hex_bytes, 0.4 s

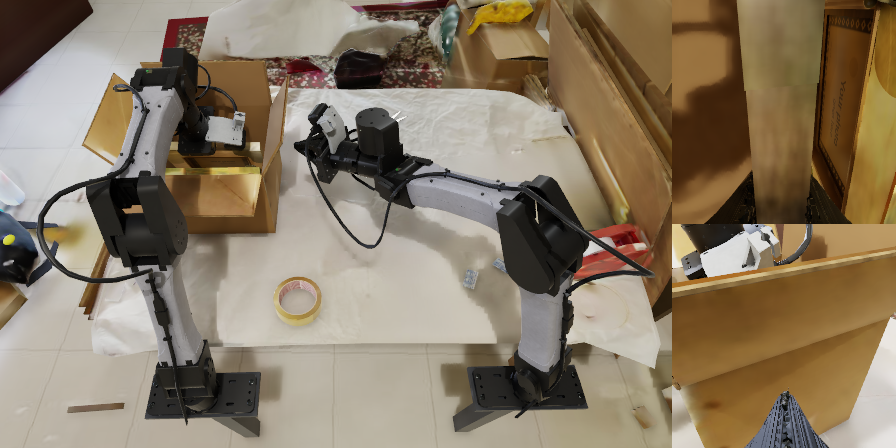R -80 604 579, -87 21 45, 46 1 89, 0. L -288 661 636, 0 94 34, -1 34 -94, 20. Camera 844, -1 84 55, 100 1 0

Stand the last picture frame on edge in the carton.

800800800800800800FFF80281A7FE800800800FFF
